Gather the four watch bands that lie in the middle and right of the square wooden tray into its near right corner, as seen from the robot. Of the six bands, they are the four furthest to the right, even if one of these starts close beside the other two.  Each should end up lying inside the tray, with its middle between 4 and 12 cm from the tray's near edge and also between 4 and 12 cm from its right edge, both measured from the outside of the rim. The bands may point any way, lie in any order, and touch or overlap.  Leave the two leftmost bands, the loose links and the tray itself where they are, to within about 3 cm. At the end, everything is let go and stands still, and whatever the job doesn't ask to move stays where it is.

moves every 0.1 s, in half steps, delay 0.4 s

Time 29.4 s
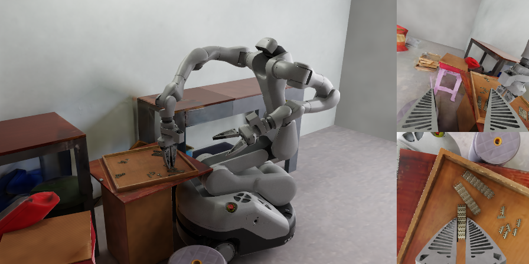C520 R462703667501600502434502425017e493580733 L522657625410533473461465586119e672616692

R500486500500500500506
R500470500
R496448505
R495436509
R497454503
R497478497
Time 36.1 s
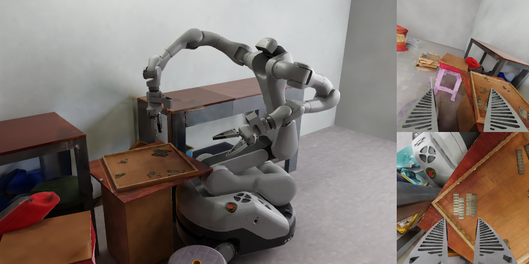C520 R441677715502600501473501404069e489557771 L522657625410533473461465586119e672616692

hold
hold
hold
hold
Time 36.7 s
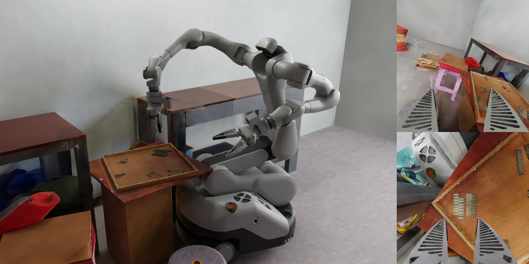C520 R441677715502600501473501404069e489557771 L522657625410533473461465586119e672616692

done
